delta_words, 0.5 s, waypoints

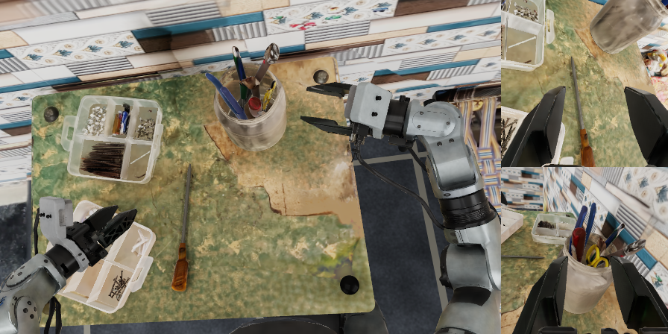R 21 619 238, -94 19 28, 25 -19 95, 36. L -283 701 98, 53 51 68, 81 -55 -20, 49. Camera 848, -10 97 23, 99 11 0

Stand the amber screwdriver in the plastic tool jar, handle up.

R right 158 up 7 near 89 tipaway 7 cw 11 tipleft 9 open 1 L right 58 down 67 near 99 tipnear 13 ccw 2 tipleft 29 close 1
